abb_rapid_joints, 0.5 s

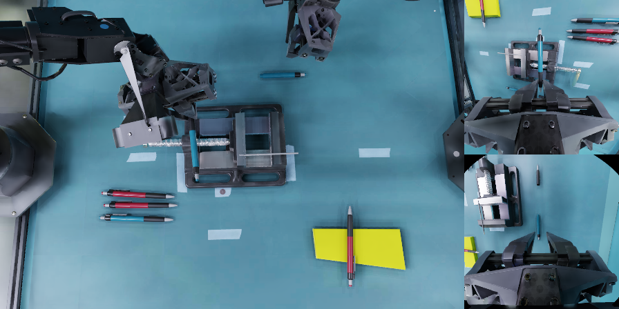R joints -37 14 16 25 52 -49, 203 -87 89, -16 34 -93, 98 -1 -18, 27. L joints 19 0 28 -22 50 118, 61 97 121, -20 -30 -93, -9 95 -29, 8. Camera -156 1 782, 22 3 -98, -1 -100 -4
T_ROB_R: MoveAbsJ [-37.3,14.2,16.1,24.8,51.7,-49.3], vmax, fine, tool0;
T_ROB_R: g_MoveTo 26.5;
T_ROB_L: MoveAbsJ [18.8,-0.5,27.8,-22.4,49.9,117.6], vmax, fine, tool0;
T_ROB_L: g_MoveTo 8.4;

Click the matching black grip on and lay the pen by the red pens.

T_ROB_R: MoveAbsJ [-29.6,14.2,24.5,16.3,35.4,-41.9], vmax, fine, tool0;
T_ROB_R: g_MoveTo 27.3;
T_ROB_L: MoveAbsJ [5.3,3.3,23.0,-18.3,66.9,142.1], vmax, fine, tool0;
T_ROB_L: g_MoveTo 0.0;
